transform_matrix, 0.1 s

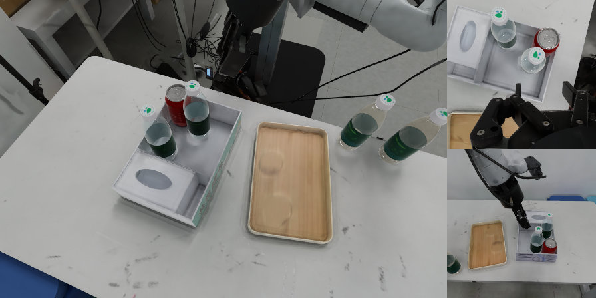R 429 -116 259, 24 -29 -93, -77 -63 0, 60. Camera 685 126 595, -34 -31 -89, -68 74 0
matrix: 0.587 -0.775 0.235 0.429 -0.720 -0.632 -0.285 -0.116 0.370 -0.002 -0.929 0.259; gripper: 0.060

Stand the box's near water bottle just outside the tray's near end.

matrix: 0.587 -0.776 0.231 0.458 -0.723 -0.631 -0.282 -0.155 0.365 -0.001 -0.931 0.238
